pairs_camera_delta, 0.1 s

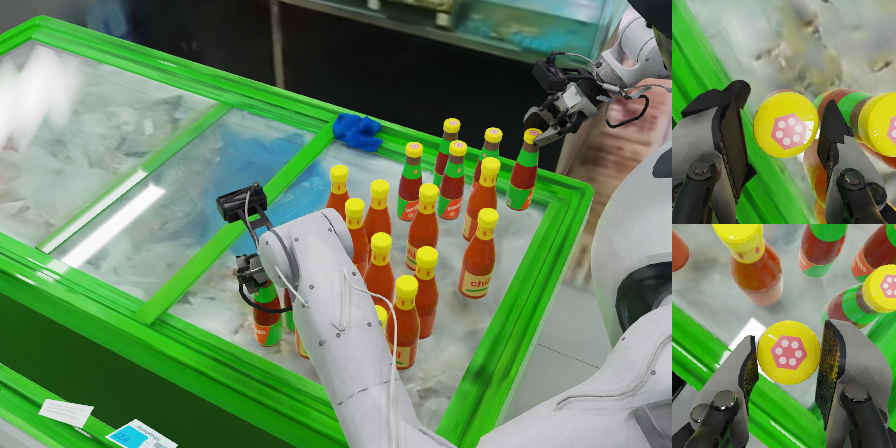R 370 -165 1244, -70 58 41, -15 -68 72, 34. L -115 71 1054, -32 17 93, 87 -34 36, 36. Camera 998, 0 -73 -68

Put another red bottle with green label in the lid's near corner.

R: position x=+2 y=+24 z=+27 rotation rx=-1.1 ry=+0.0 rz=+0.1 grip=-13 | L: position x=-1 y=+0 z=-1 rotation rx=-0.1 ry=-0.1 rz=+0.1 grip=-15
